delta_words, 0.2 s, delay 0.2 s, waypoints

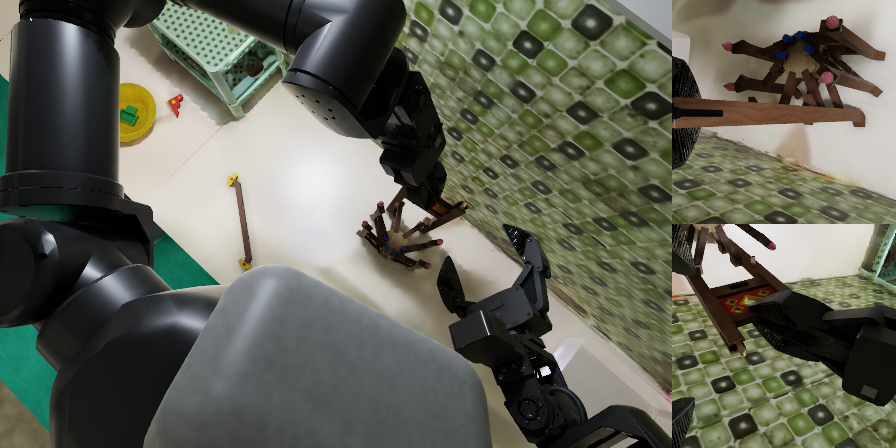R 214 547 63, -5 57 82, 68 -58 44, 92. L 168 597 138, 43 86 -28, 55 0 83, 10. Camera 851, 0 99 15, 100 0 0

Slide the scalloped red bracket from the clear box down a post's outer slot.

R right 0 tipaway 0 close 1 L left 1 down 1 tipaway 0 open 15
